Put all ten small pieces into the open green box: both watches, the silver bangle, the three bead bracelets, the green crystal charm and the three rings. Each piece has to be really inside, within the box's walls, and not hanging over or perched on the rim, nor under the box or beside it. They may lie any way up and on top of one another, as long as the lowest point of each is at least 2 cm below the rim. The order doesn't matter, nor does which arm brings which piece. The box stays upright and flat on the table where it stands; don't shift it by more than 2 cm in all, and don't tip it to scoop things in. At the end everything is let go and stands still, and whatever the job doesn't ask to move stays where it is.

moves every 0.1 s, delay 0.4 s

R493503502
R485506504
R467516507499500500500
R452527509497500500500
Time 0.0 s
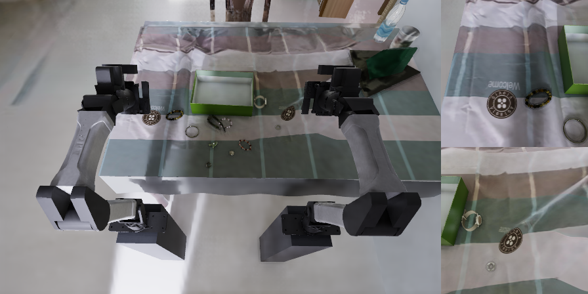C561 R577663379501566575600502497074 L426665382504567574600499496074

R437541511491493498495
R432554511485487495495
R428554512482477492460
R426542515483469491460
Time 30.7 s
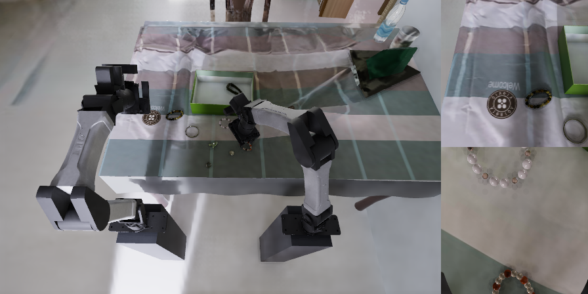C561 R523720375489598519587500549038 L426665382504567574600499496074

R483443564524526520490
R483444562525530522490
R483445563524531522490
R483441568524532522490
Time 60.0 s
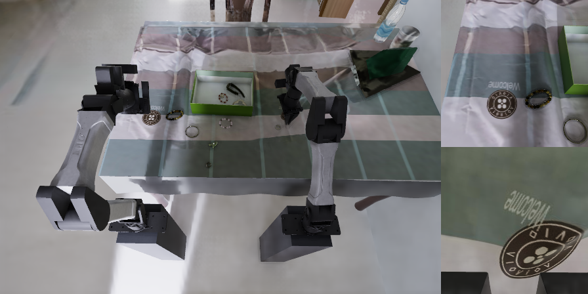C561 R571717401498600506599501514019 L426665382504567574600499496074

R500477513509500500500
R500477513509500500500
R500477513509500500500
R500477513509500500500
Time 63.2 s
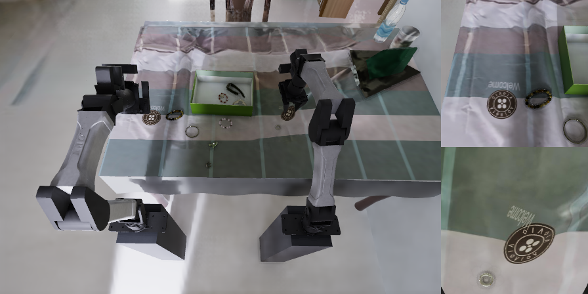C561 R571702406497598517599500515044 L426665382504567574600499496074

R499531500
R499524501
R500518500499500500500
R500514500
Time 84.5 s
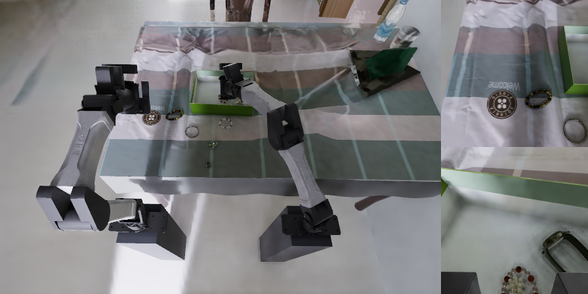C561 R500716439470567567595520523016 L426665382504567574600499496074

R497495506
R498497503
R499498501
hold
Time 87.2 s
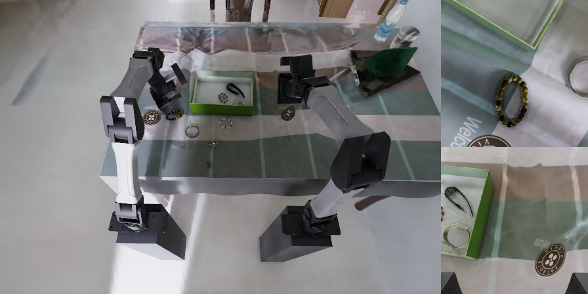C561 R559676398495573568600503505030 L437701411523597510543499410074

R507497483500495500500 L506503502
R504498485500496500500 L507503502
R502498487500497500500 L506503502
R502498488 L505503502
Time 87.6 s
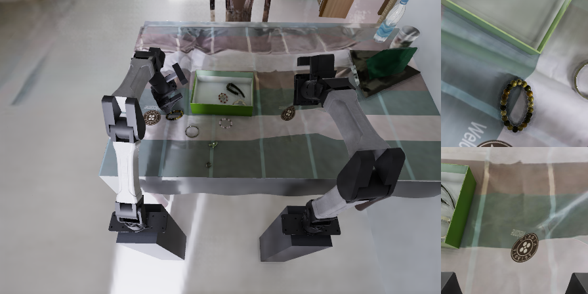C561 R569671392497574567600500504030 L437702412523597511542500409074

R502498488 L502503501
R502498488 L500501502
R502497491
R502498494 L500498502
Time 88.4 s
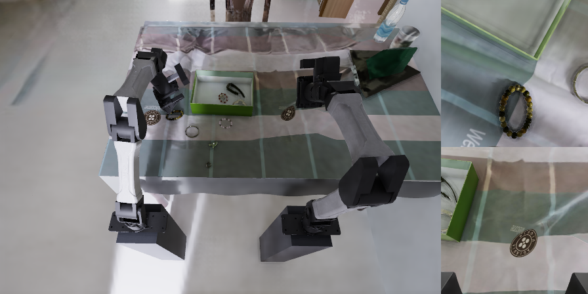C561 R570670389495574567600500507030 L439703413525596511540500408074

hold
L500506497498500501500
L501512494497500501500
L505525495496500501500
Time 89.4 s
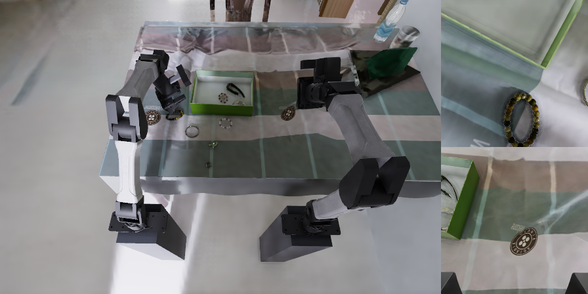C561 R570670388495574567600500508030 L441708415525596513539502408074

L501519491496498501500
L500518491496498501500
L500518492497499501500
L499516490496499501500
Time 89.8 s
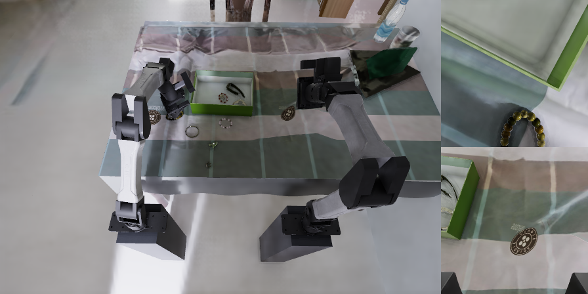C561 R570670388495574567600500508030 L443717417525596513539502408074

L499513489496499502500
L499512489496499502500
L499511490496499501500
L499510490496499501500
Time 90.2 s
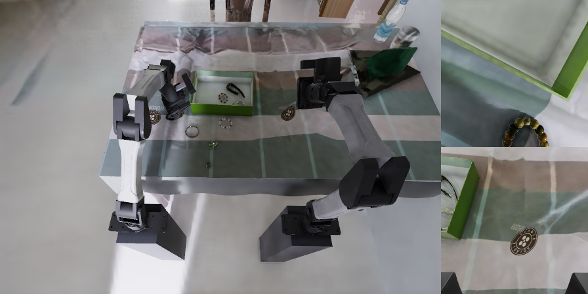C561 R570670388495574567600500508030 L443719417525596514539503408074

L498510490496498501500
L499508492497498501500
L499506494497499501500
L499506494
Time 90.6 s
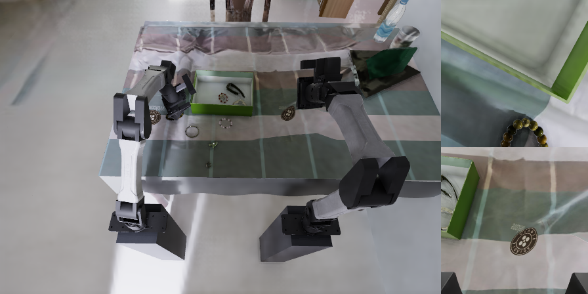C561 R570670388495574567600500508030 L444720417525596513539502408074

L499503494
L499499494
L499499495498499501460
L499499496498499501460
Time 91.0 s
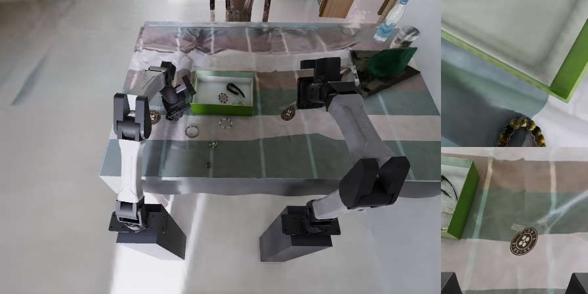C561 R570670388495574567600500508030 L443721416525596512540501408074

L500499498499500501460
L500499498499500501460
L499499498500500501460
L499499498500500501460
L499499498
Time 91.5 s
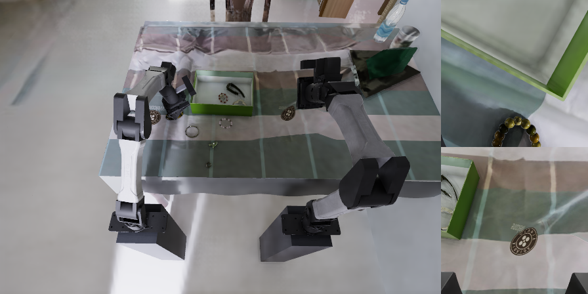C561 R570670388495574567600500508031 L443721415525596511540500408045

L499499498
L499500498
hold
L500500498
L500500498
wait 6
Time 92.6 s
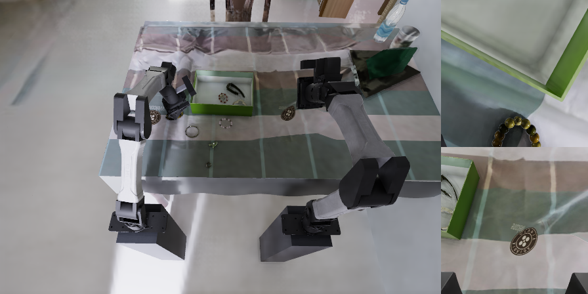C561 R570670388495574567600500508031 L444721415525596511540500408044

hold
L498491500
L497483500
L499460504502494498490
L503437512505488495490
L513424526513474490490
L521422534518463486490
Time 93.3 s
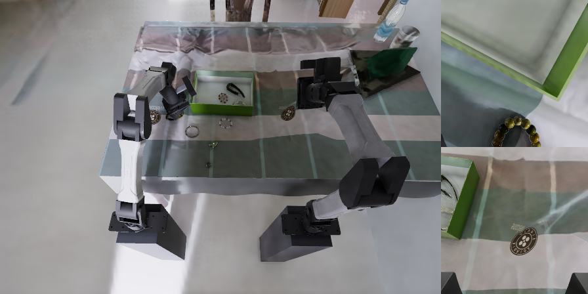C561 R570670388495574567600500508031 L443721414524596510540499408044

L528433528516455482490
L534439526515451480490
L540448522513449479490
L541458516509448479490
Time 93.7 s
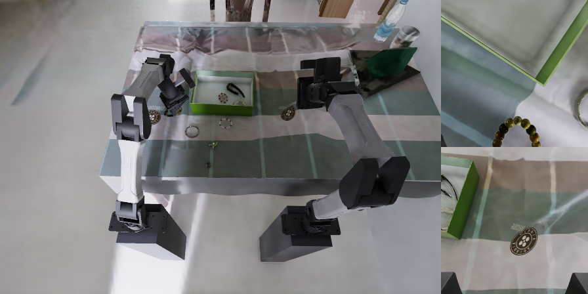C561 R570670388495574567600500508031 L444709414525596512552497415044

L549471519507449479490
L556478524507450480490
L562496529505463485490
L565513535504476490490
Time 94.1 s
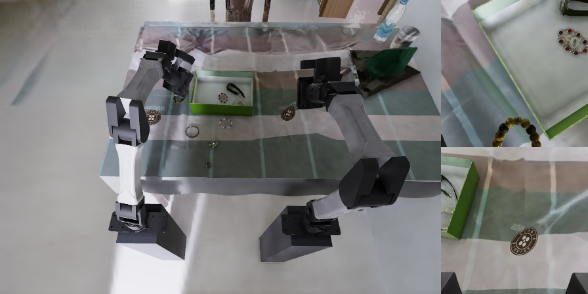C561 R570670388495574567600500508031 L456695423528587541584498447044

L550536534503486494490
L532551526501491497490
L514545520502493498490
L506533519503495498490
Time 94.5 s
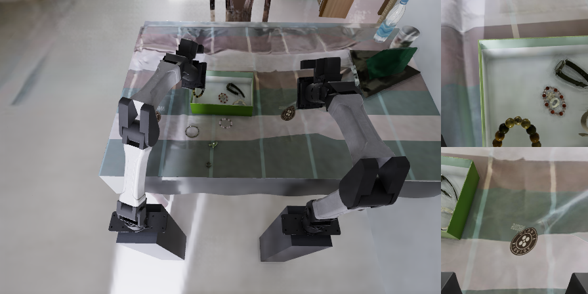C561 R570670388495574567600500508031 L477692428521580557598486483044

L501519513503497498490
L500517508
L499515504
L499509504
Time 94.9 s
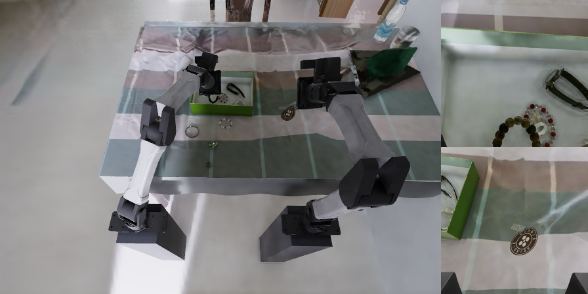C561 R570670388495574567600500508031 L489710434519579558598484491044

L499505506501499499516
L500504506501499499516
L499505504500499500516
L498504503
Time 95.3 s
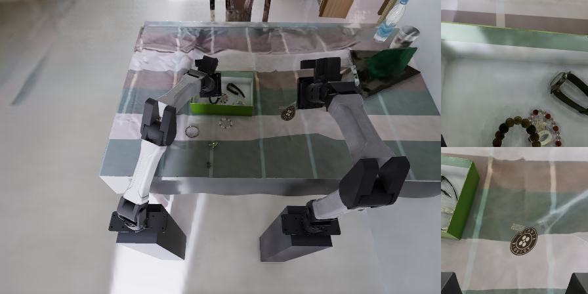C561 R570670388495574567600500508031 L489714435518579559598483492044

L499500504
L499495504
L500491505
L500491504
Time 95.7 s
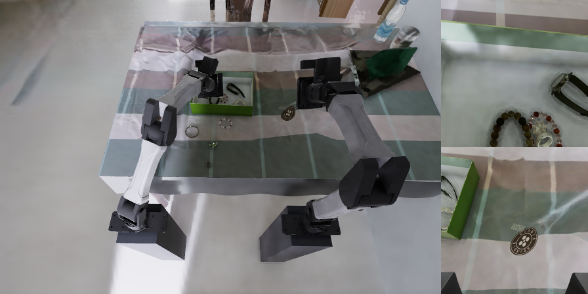C561 R570670388495574567600500508031 L489715436518578559598483492061

L500493503
L499497501
L499498500
L500498500
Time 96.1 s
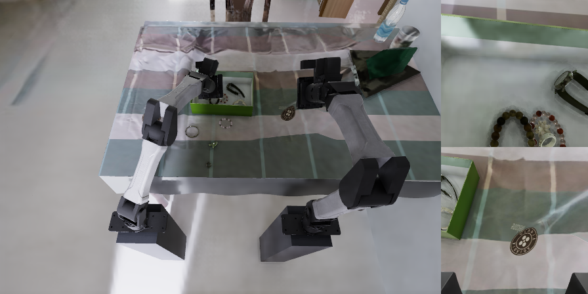C561 R570670388495574567600500508031 L490716436518579559598483493060

L500498500
L500498500
L500498500
L500498500
L500498500
L500498500
L500498500
L500498500
hold
L500498500
L500498500
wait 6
L500490499
L500481498
L499460492502502500500
L499441488503503499500
L497430471500514504500
L499426459498526507500
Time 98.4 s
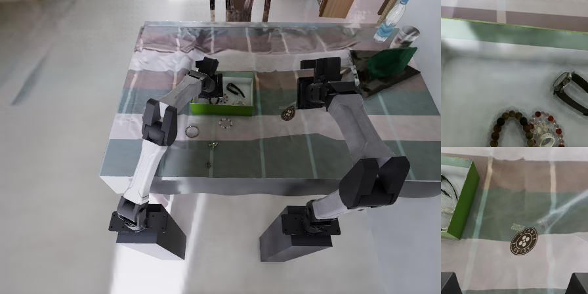C561 R570670388495574567600500508031 L489716435517579558598484493060

L503442451497537510500
L508462446495544511500
L511485441492548513500
L510500439490549514500
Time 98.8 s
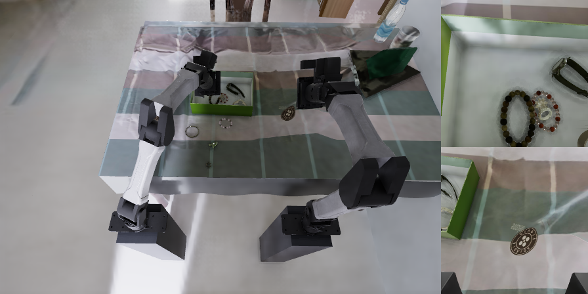C561 R570670388495574567600500508031 L485704427515584552599489490060

L508510435490549514493
L504516430490547514493
L503519433492538510494
L503520437494529507500
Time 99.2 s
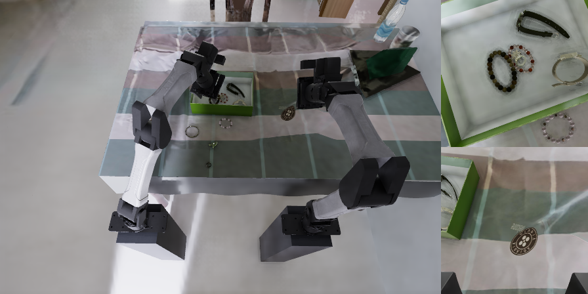C561 R570670388495574567600500508031 L484692410520591535589498454060

L503518449496517503500
L501516457497510501500
L501512469498505500500
L500510476498503500500
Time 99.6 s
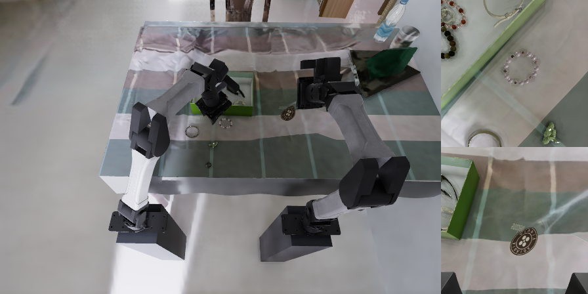C561 R570670388495574567600500508031 L485697388517597516562502421050

L502506485
L502504489
L502502492
L502502493
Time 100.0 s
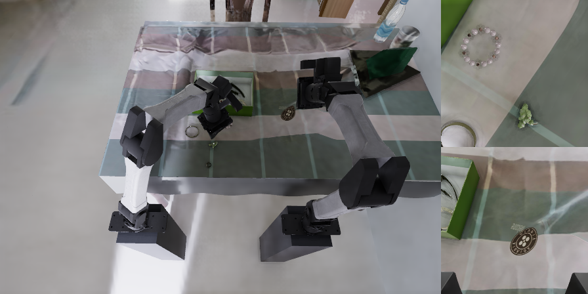C561 R570670388495574567600500508031 L485702377516598512553502415048

L502502493
L502502493
L502501494
L502500496
L501500498
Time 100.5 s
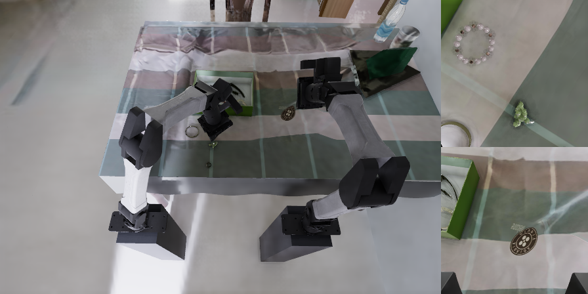C561 R570670388495574567600500508031 L485702375516598511552502415048

hold
hold
hold
hold
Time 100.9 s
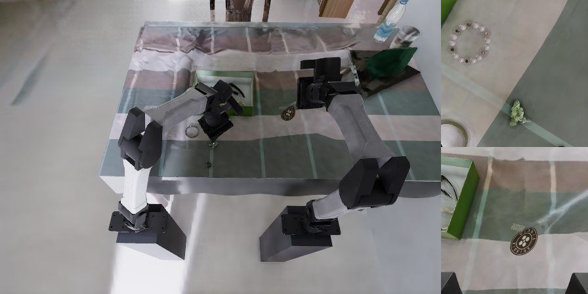C561 R570670388495574567600500508031 L485703374516598511552501415048

L499507498499501501500
L498513497498501502500
L499525498497502502500
L502534500498503502500
